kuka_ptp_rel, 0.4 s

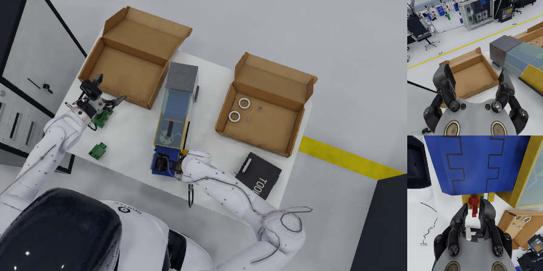R joints -26 -52 0 -109 -39 -23 63, 348 -57 97, 13 27 -95, 97 15 18, 24. L joints 103 -57 -92 -112 71 -10 -13, 500 276 228, 94 -31 -13, -33 -92 -22, 102. Camera 174 -186 1321, 24 9 -97, 36 -93 1

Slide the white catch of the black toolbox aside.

R: PTP_REL {A1 -3.40, A2 9.72, A3 2.47, A4 -9.58, A5 0.42, A6 17.48, A7 0.33}
L: PTP_REL {A1 -6.38, A2 10.67, A3 3.18, A4 -7.32, A5 -15.03, A6 -12.15, A7 -23.30}
L: GRIP(82.4)
